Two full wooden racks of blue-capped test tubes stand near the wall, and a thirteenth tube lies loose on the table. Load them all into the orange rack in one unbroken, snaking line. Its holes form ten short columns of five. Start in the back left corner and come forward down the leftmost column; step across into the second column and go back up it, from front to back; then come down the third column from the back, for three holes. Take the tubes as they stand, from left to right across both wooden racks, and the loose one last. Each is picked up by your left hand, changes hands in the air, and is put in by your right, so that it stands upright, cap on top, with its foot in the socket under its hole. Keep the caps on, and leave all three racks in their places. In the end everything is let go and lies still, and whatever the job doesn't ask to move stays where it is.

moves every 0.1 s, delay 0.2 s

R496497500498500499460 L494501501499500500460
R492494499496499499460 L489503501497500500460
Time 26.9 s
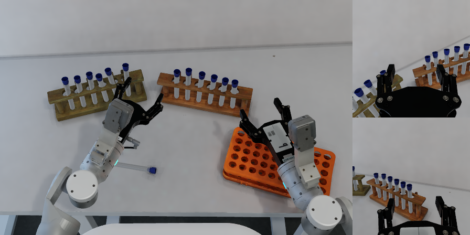C556 R540682380468498595595495532073e583685240 L479679392543495590588523459072e419684258

R484483499493498497466 L476506502495501500464
R479478499490498496485 L468507503494501499483
R482476499494498498495 L471507504495500500494
R482478498493498498500 L473508503494500500500
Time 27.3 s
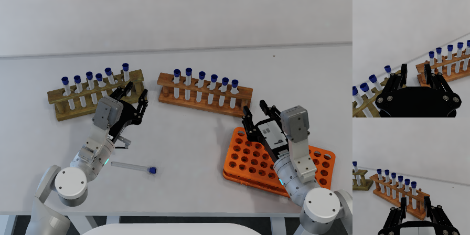C556 R536680380467510594594495534029e583685242 L473681392544499590588520457027e416683257

R479480498490499496500 L468509503493501500500
R475471499491498497500 L462508504493501500500
R484481499496498499500 L476504503496500500500
R486480500496499498500 L477504503496500500500
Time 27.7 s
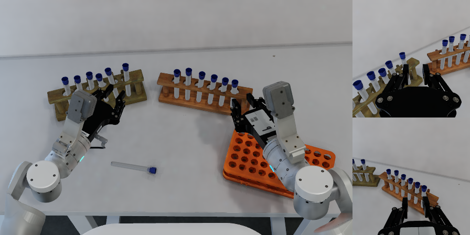C556 R528674379466525590593496536026e581685249 L461684394545507589588515454024e411680257

R481484498490499496500 L472507503493501499500
R475471499491497497500 L462507505493500500500
R476473499490497497500 L463506505493500500500
R476472500491498497500 L462508505493500500500
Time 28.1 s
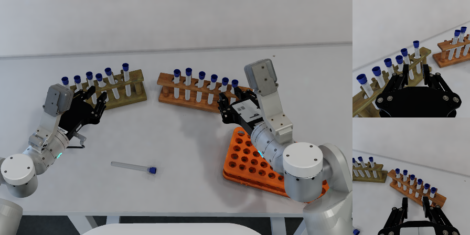C556 R521668378465538586592497539026e576684261 L450687395547514587587510452024e406677258

R480477500491498494500e534457563 L465506505494501500500
R486485500492499494500e527462549 L477504503496500500500
R488486500492499493500e517462545 L481502503497500500500
R489485501493499494500e507467538 L482504502496501500500
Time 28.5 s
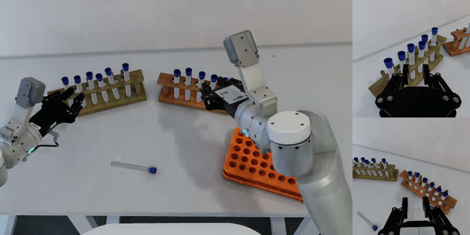C556 R513660377463548579591501542026e580676279 L437690397547522585587505450024e401673260

R490485502495499496500 L480504503496500500500
R492489502496499498500 L485502502
R492492500497499499500e504480516 L488502502498500500500
R495494501498500498500e511478515 L490501501
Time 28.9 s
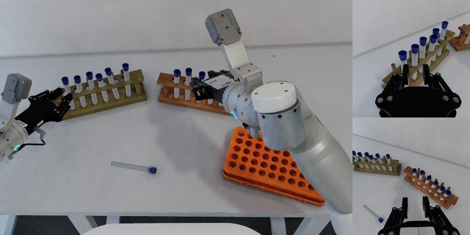C556 R508655377465559573590500543026e583665292 L430692398548526584586502449024e399671262

R499496502 L494500501
R498497501499500499500 L495501501498500500500
R497497500497500499500e510480510 L494501501
R495495500e513474513 L493501501
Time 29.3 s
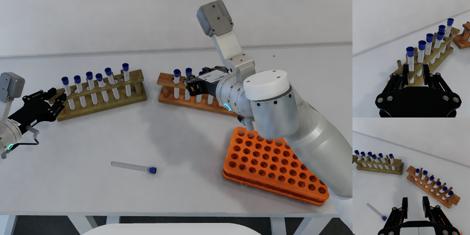C556 R506653377466562571590499544026e585658297 L427692398548528583586501449024e399670263

R499494503499500498500 L493502501499500499500
R498498501 L496501500
R500498502e503494503
R499500500e503495502
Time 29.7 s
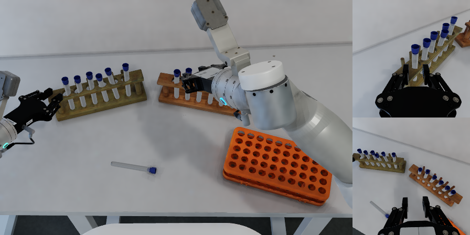C556 R505651377466564569590500544026e587652300 L424693398548529583586500449024e398669264

hold
hold
hold
hold
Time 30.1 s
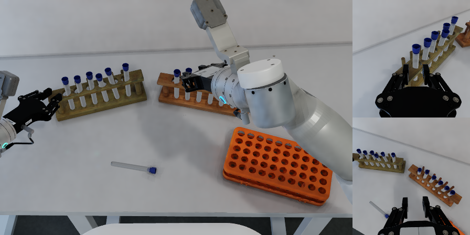C556 R504651377466564569590500544026e588650301 L424693398548529583586500450024e398669264

R500501500 L503501505
R500502501 L507503510
R501502501e511486502 L511505516
R501502500e515481503 L512506519
R502499501 L511505517
L508504514
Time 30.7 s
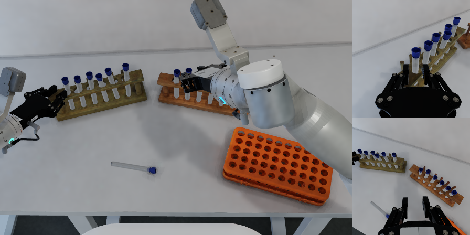C556 R504652377466564568590501544026e590648301 L427695403548530582586500449024e401669268

Re507489502 L504502508500500500476
Re508489501 L502500503500500500476
L501500501500500500489
L501500501500500500490
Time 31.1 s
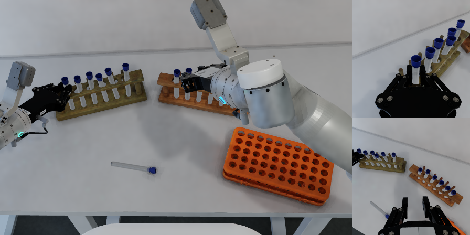C556 R504652377466565568590501544026e592645302 L429696407548529582586500449012e404670273

L500500501500500500490
hold
hold
hold
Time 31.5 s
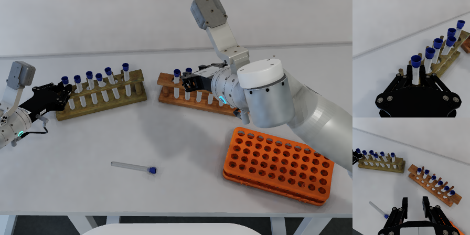C556 R505652377466564569590500544026e593644302 L429696407549529582586500449012e404670273

L499493497
L497486494
Re509484502 L497474497
Re511480502 L498467501
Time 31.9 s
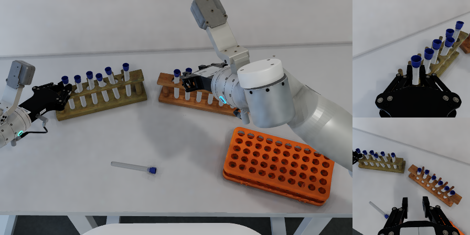C556 R505652377466564569590500544026e594643302 L430694407549530582586499449012e403669272

R503499501 L500470503
L500469503
L500466502
Re508482501 L500464503
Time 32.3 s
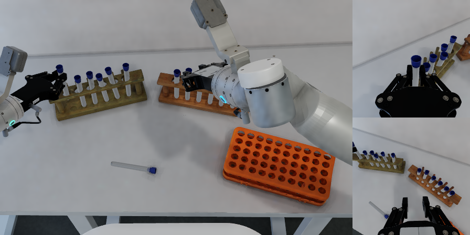C556 R505651377466564569590500544026e596639302 L430683406549530582586499449012e400667272

Re509480502 L505465500501501500490
R502499502 L511465498501503500490
L508474498
L517487495501504500490
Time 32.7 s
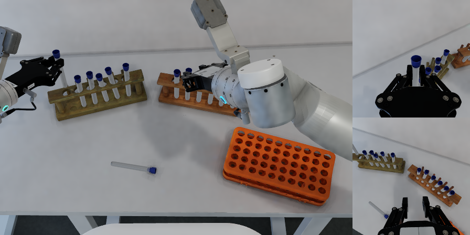C556 R505652377466564569590500544026e597636303 L431670407550530581585499448012e399665274

L529496491500506499490
Re505487501 L536497490501508499490
Re505486501 L537500489501508499490
R502500501 L536500489501508499490
